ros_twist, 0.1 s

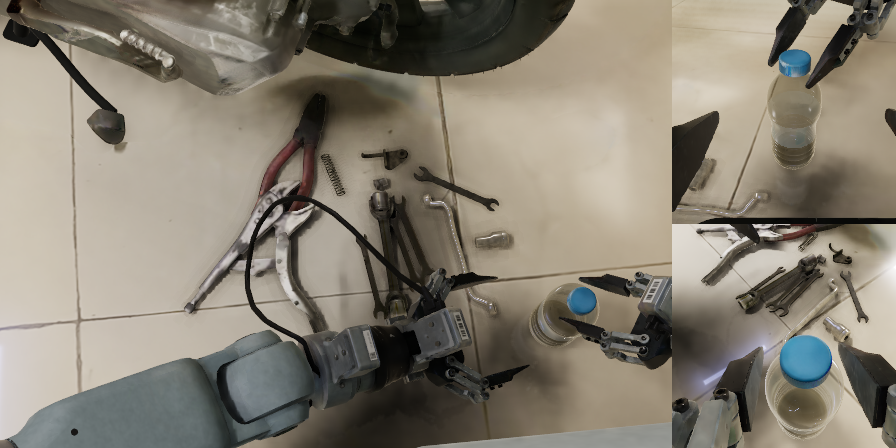R 286 -234 156, 45 65 -61, 82 -57 -1, 51. L 267 -153 175, 19 -92 -35, -98 -20 0, 100. Camera 101 58 1202, 28 -3 -96, -10 -100 0

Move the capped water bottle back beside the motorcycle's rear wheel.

right_twist: {linear: {x: 0.000, y: 0.000, z: 0.000}, angular: {x: 0.00, y: 0.00, z: 0.00}}
right_gripper: {position: 0.052}
left_twist: {linear: {x: 0.000, y: 0.000, z: 0.000}, angular: {x: 0.00, y: 0.00, z: 0.00}}
left_gripper: {position: 0.101}
